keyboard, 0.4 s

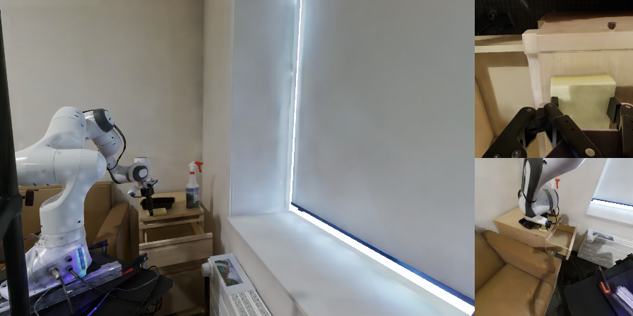R -516 524 1393, 14 99 4, -33 0 94, 58. Camera 531, 0 12 99, 100 -2 0

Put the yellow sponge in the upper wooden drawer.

> d10 r23 s17 q4 x40
